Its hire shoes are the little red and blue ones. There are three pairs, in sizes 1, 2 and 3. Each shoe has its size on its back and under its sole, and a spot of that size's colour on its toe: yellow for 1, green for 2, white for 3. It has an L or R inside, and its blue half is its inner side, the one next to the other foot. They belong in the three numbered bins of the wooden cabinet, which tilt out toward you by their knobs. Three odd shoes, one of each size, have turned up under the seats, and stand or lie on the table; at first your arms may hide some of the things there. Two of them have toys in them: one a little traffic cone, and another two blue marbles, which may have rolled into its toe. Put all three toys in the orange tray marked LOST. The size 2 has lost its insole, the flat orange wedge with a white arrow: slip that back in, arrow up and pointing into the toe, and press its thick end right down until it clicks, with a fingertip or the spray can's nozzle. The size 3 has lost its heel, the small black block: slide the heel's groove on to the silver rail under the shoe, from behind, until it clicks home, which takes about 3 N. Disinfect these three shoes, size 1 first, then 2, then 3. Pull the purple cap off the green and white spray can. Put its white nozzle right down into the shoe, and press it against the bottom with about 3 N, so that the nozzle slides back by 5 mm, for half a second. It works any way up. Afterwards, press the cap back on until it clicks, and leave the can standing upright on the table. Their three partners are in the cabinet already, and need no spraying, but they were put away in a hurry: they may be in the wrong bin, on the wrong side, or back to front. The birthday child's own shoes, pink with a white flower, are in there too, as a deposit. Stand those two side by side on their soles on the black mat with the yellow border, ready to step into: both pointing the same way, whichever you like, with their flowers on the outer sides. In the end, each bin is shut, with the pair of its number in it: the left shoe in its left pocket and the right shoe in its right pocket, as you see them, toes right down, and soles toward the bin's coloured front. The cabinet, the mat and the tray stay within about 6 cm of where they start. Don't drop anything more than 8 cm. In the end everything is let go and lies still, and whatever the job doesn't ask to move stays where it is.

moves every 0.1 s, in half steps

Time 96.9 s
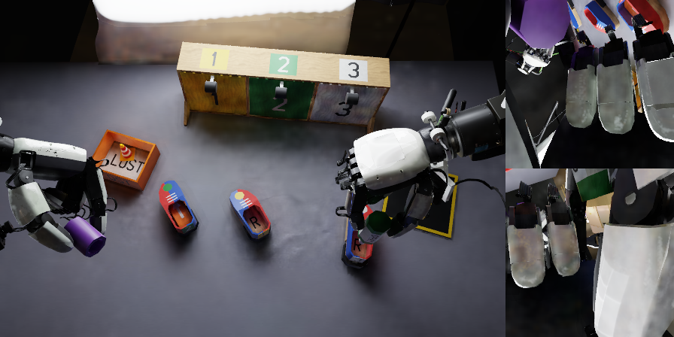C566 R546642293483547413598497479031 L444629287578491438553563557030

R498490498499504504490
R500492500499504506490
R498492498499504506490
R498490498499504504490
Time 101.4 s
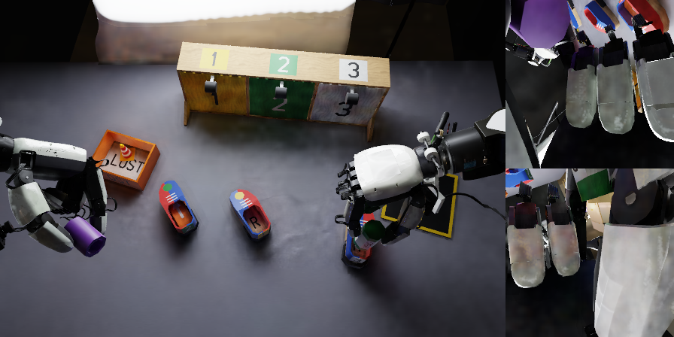C566 R547655293479546414597500476031 L444629287578491438553563557030

R493468493
R493448495 L530506509
R495432495 L558512518497502496490
R493426495499502508490 L577516523499506494490
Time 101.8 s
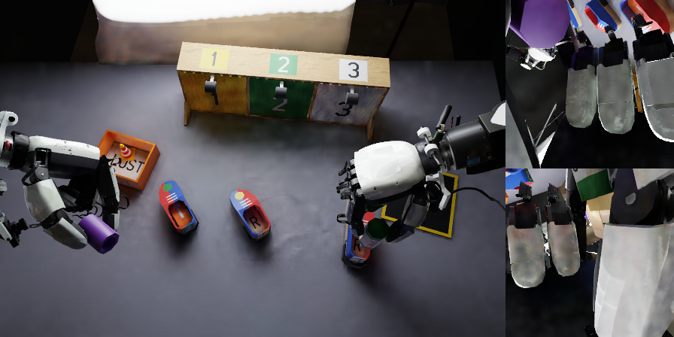C566 R548651293483549414597495477031 L448630288578490438552564556030

R489438498500502510490 L555512514497506496490
R491448494507496517490 L552512515
R490450492512494522490 L559514520
R492448487513494524490 L565514523
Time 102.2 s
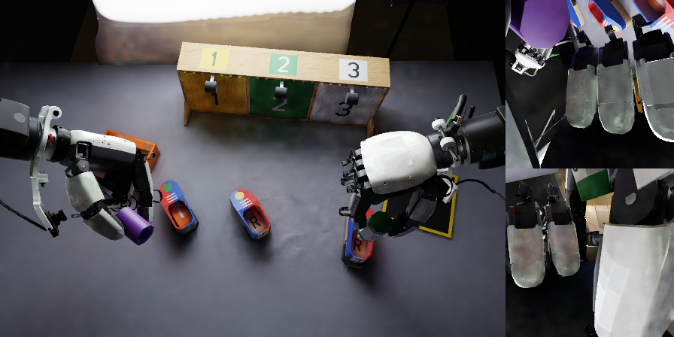C566 R546643293479554418598505479031 L461633292577488437554565554030

R489452484513494524490 L573514523500504500490
R486456480513492526490 L573514523
R486458478513492526490 L571516524502502502490
R483464475513490524490 L569516524505502503490
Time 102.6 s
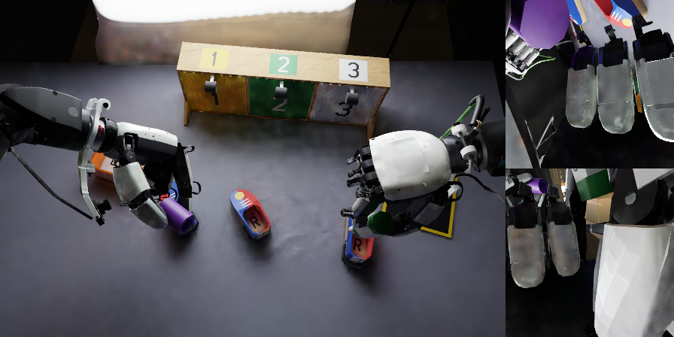C566 R544638292475561424597521485031 L474636296577489437554565553030

R480468471513490524490 L572516526507502505490
R478470469510490523490 L569514524507500503490
R471470465515488524490 L543506514
R465470464521486529490 L515502505
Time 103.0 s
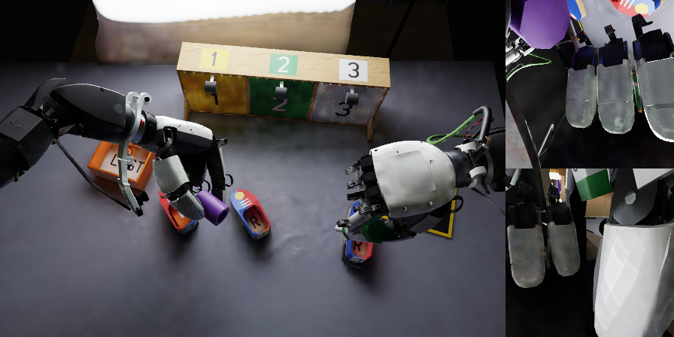C566 R540635289472568432594535496031 L485638300576492436553565555030

R458472459522484533490
R457476455520484531490
R453482456520484529490
R449482456522484531490
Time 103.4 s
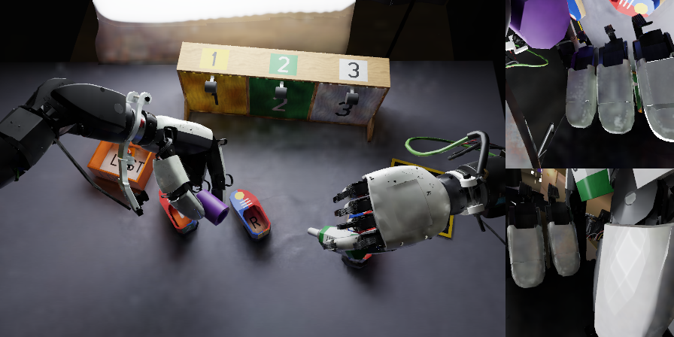C566 R532634284465575444585550514031 L485638300576492436553565555030

R448484459522484531490
R450486458520486531490
R449488465520488531490
R447490465520488531490
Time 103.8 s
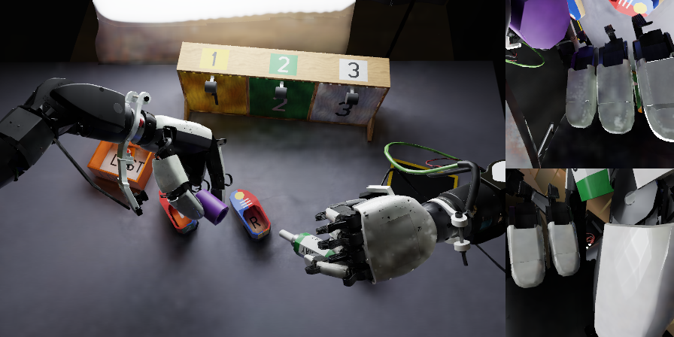C566 R523634280455579458574559531031 L485638300576492436553565555030

R444490472522490533490
R444490474520492533490
R463490478508494521490
R469490487506496519490
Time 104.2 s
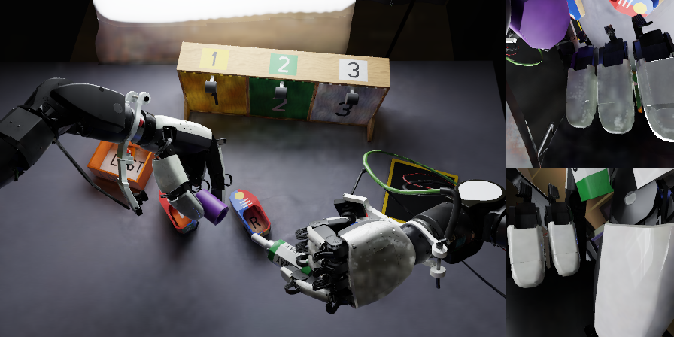C566 R516635277445577468564564544031 L485638300576492436553565555030

R467488498512500522490
R467488500512500520490
R477490496504500513490
R482488501502500512490
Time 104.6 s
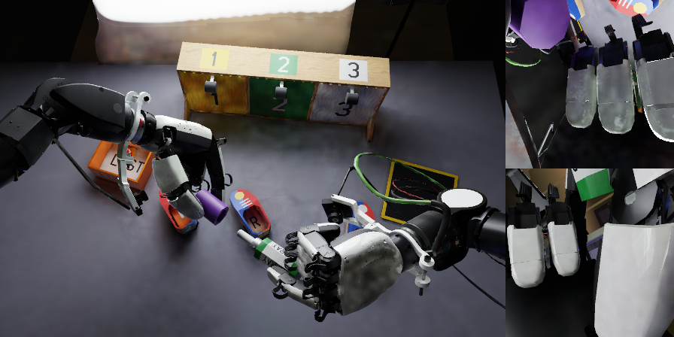C566 R511636277438575476558564550031 L485638300576492436553565555030

R482486503504502513490
R481484506505502515490
R482484503504502513490
R483486505504502513490
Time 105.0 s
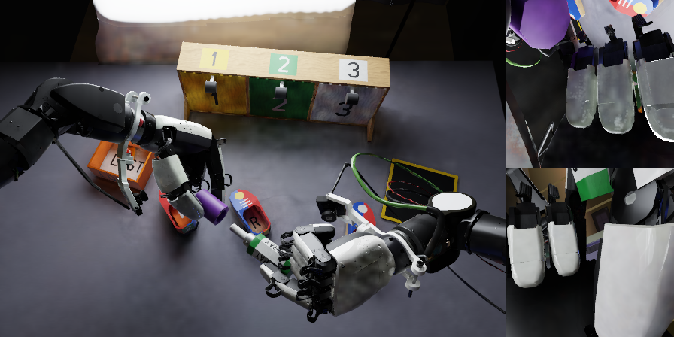C566 R509636278434573482556564553031 L485638300576492436553565555030

R485484505504502513490
R488484502500502510490
R494484499495500507490
R496482499495500505490
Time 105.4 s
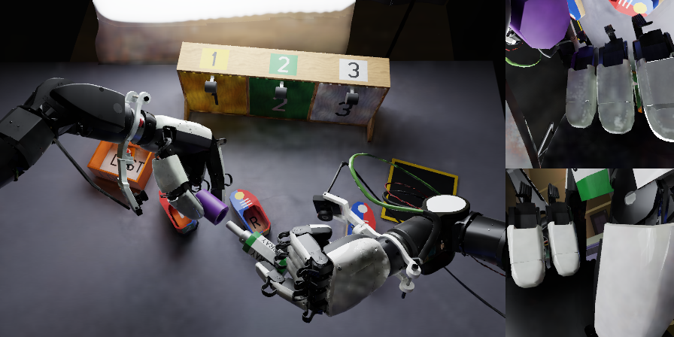C566 R507637279431571485554564555031 L485638300576492436553565555030

R496482499495500505490
R496482501497500507490
R498482500497500507490
R498486498
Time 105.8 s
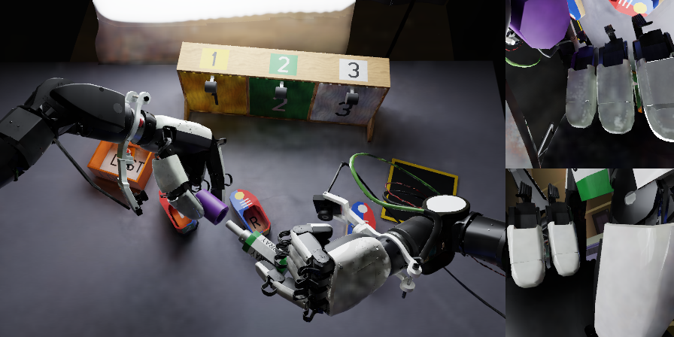C566 R507636279430570484553565554031 L485638300576492436553565555030

R498492500
R498494500
hold
hold
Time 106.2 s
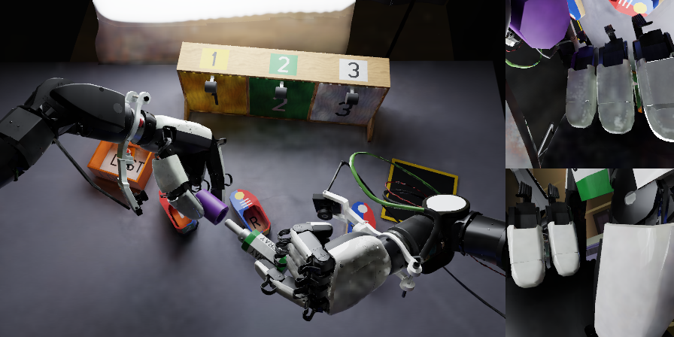C566 R507635279430569484553566554031 L485638300576492436553565555030

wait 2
R497502505
R492506512500502500490
R484504515
R481504518
R482500515
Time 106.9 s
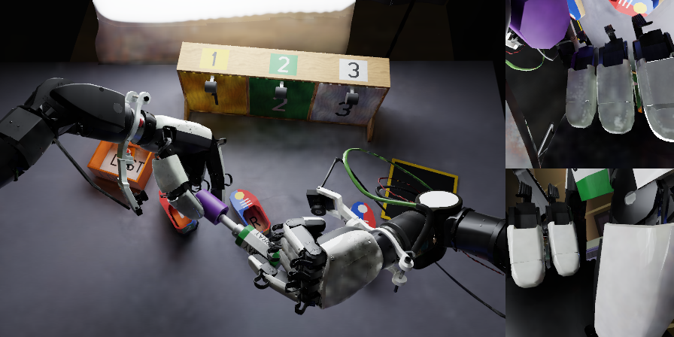C566 R505635281430569484553566553031 L485638300576492436553565555030

R488500510
R490502510
R488504510
R486504513
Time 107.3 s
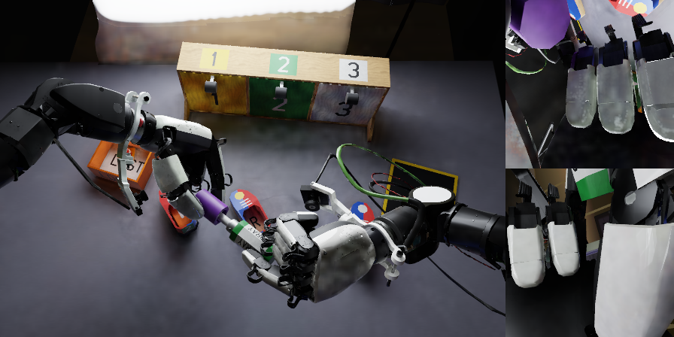C566 R503635283429569484553566553031 L485638300576492436553565555030

R486504513
R490502510
R493502505
R496502503
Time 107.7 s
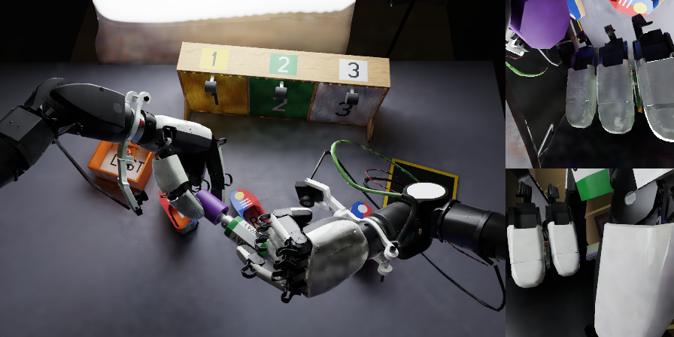C566 R501635284429569485553566554031 L485638300576492436553565555030

hold
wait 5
R497502507
R494504511502502502490
R489500506
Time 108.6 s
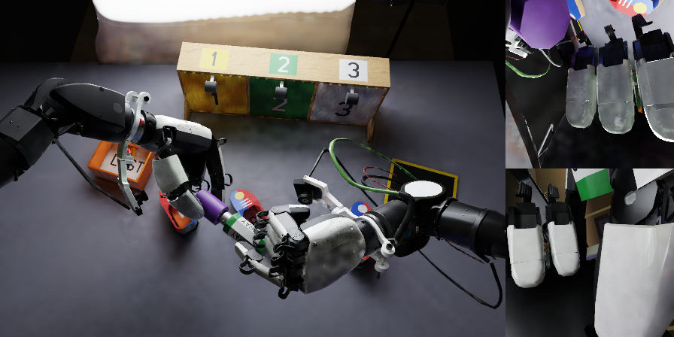C566 R500636286429569486553566553031 L485638300576492436553565555030

R485494497498498502490
R491500497
R499506504
R503510508
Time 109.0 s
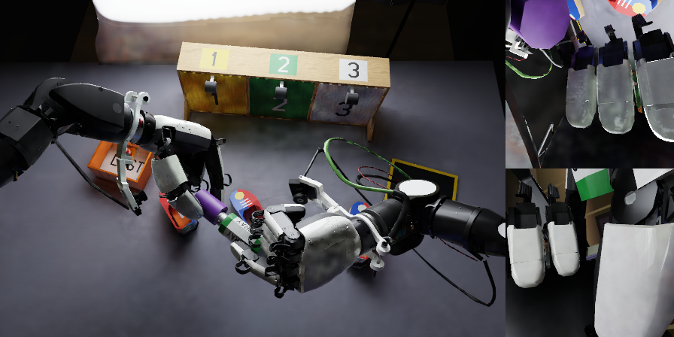C566 R499636286429568484552567554031 L484638300577493436553565555030

R503510508
R495502507
R487496508502502498490
R491494504
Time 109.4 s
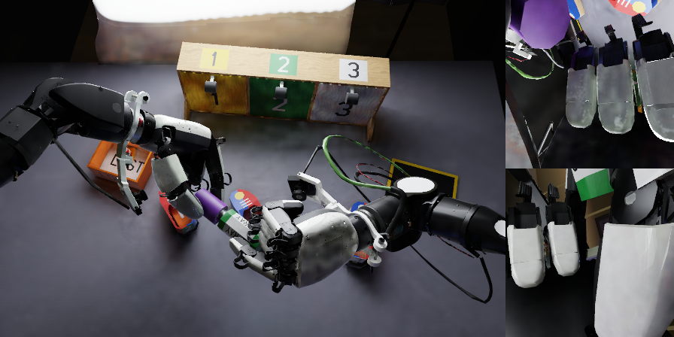C566 R498636287429569485553566553031 L484638300577493436552564556030

R496496501
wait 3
R495498505
R491500508
R487498508
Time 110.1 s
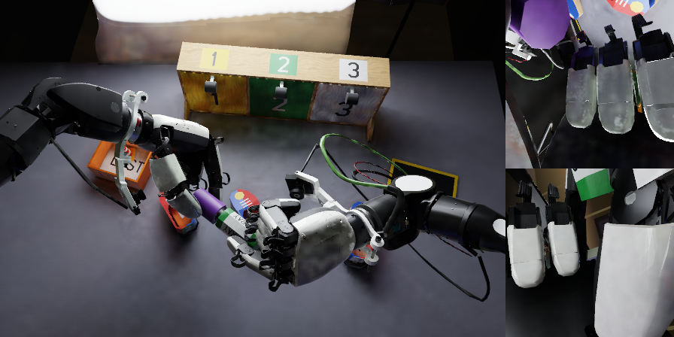C566 R497636288430569485553566553031 L484638300577493437552565556030

R485498509
R484498511 L506498497
R486498511 L504500497
R489498508 L504498497
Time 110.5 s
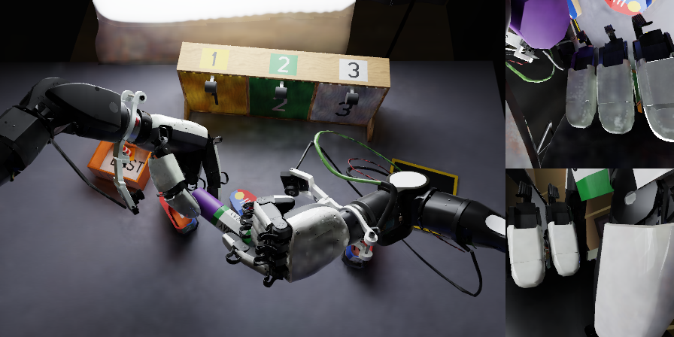C566 R496637289430569484553566554031 L483638301577494437551565556030

R491496506 L506498497
R498496500 L508498497
R504496497 L508498497
R508496497 L506498497
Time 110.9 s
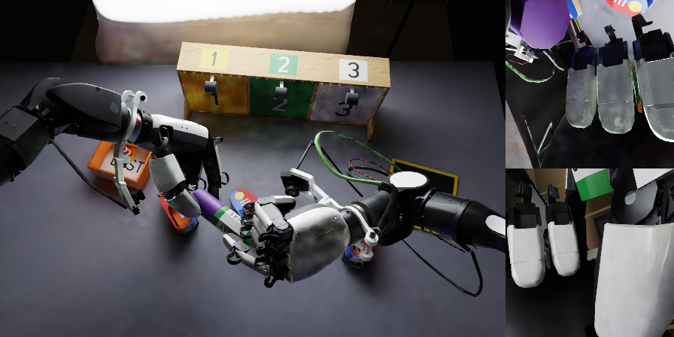C566 R496637289430569485553566554031 L484638300577493436552564556030

R509496496 L504498499
R511496494
R509498494
R506500497 L494502503
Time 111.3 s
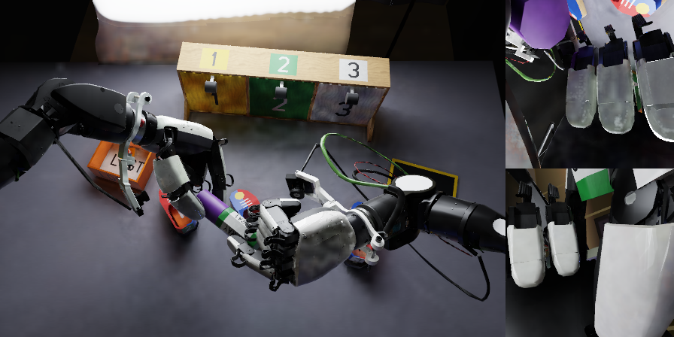C566 R498636288429569485553566554031 L485638300576492436553565555030

L492502503
L492502503
L494502503
L494502503
L494502503
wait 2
R502500498500500502533
R502500498500500502533
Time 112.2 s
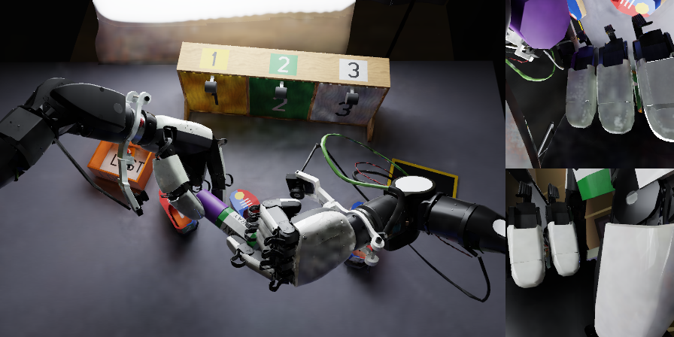C566 R498636288428568486552566554038 L485638300576492436553565555030

R500500498500500500526
R500502502500500498515
R500502502500500498510
R500502502500500500507
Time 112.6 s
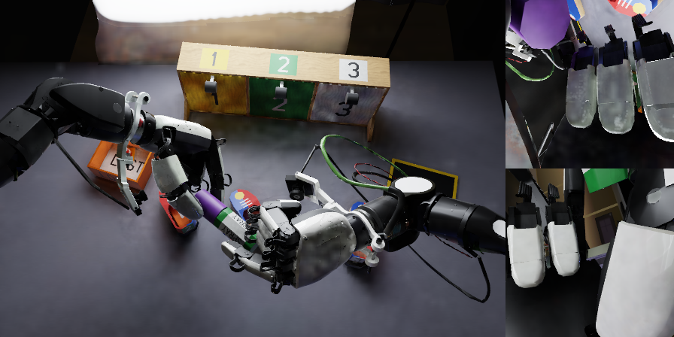C566 R497636287428568485552567554053 L484638300576492436553565555030

R500500502500500500506
R500500500500500500505
hold
R526484495
R549466491
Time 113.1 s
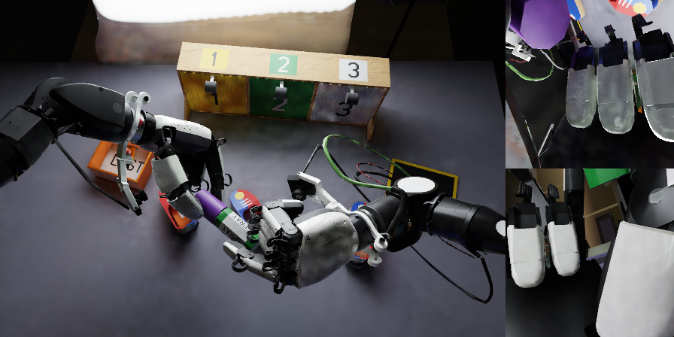C566 R500635287429568484552567553054 L484638300576492436553565555030

R560458493
R564460496495500495500 L487480504516500501490
R567466498486498488500 L471460509533500502490
R573478509480502481510 L459454518541496503490
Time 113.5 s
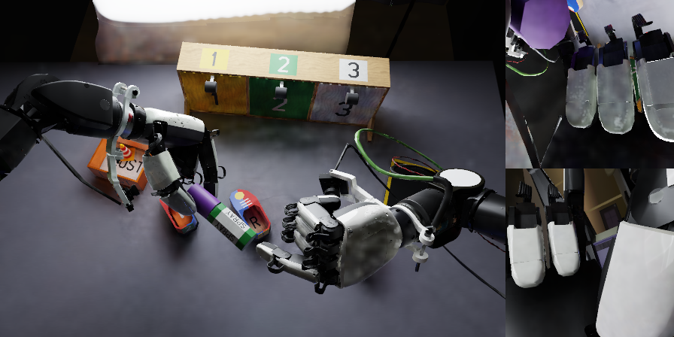C566 R511629285433571477555568548055 L481634301577502436552557563030

R575488521478506478510 L453466521542494505490
R572504528477508474509 L451476521542492507490
R567512533479510473506 L451478523540492509490
R559520536479512473505 L451482523541490511490
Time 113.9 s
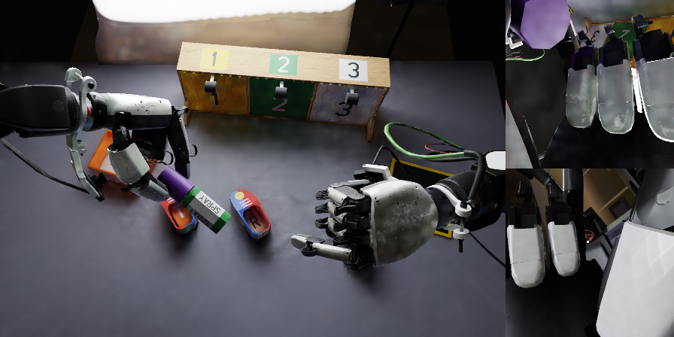C566 R523630288446576464568565534060 L472629306579523443545540579030

R555524535477512474505 L451486523541488511490
R548528532477512474500 L453488521539486511490
R542530531477512474500 L453490521539486511490
R540534531477512474500 L455494520537488514490
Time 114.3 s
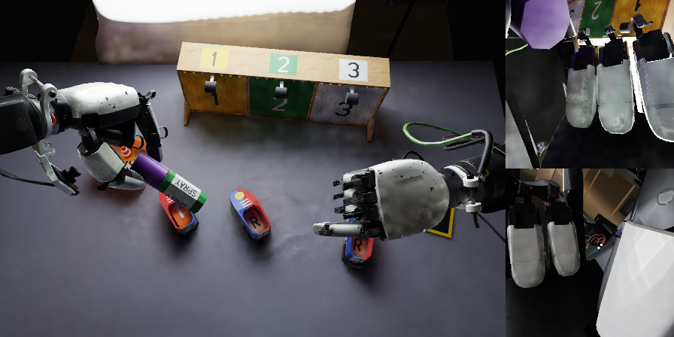C566 R533636292458578453582555518061 L462627311580543459535522591030

R541536533477512474500 L453496521535488516490
R539538534477512474500 L455496520536488518490
R534540532477512476500 L457496520536490520490
R530544531477514476500 L459498520535492524490
